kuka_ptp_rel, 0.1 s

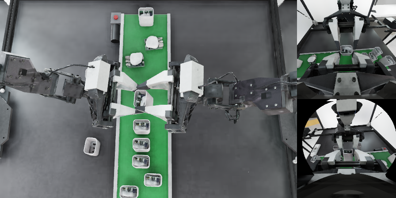R joints -5 2 44 2 -26 -1, 32 4 179, 7 95 -31, 100 -8 -2, 42. L joints 10 2 45 35 -22 -27, 34 8 142, -6 -88 -47, -100 7 0, 42. Camera -155 -24 817, 28 2 -96, 0 -100 -2

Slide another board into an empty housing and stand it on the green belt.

R: PTP_REL {A1 -0.10, A2 -1.57, A3 0.88, A4 -0.15, A5 0.71, A6 0.08}
R: GRIP(49.4)
L: GRIP(0.0)
